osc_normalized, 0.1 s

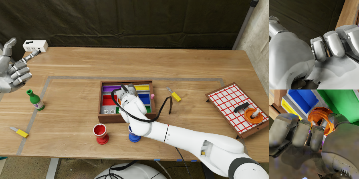R 554 25 53, 8 -25 -97, -100 0 -8, 3, tips -56 -159 221, -54 -169 222, -31 -147 129, -10 -149 125, 9 -156 118. L 525 339 442, 53 -75 40, 45 -15 -88, 95, tips -64 112 217, -67 226 217, -20 150 122, 1 151 118, 20 157 110. Camera 26 -13 889, 59 0 -80, -1 -100 0

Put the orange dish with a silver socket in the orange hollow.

[-0.001, 0.002, -0.004, 0.000, 0.000, 0.000, 1.00, 0.000, 0.000, 0.000, 0.000, 0.000, 0.000, 0.000, 0.000, 0.000, 0.000, 0.000, 0.000, 0.000, 0.000, 0.000, 0.000, 0.000, 0.000, 0.000, 0.000, 0.000, -1.00, 0.000, 0.000, 0.000, 0.000, 0.000, 0.000, 0.000, 0.000, 0.000, 0.000, 0.000, 0.000, 0.000, 0.000, 0.000]
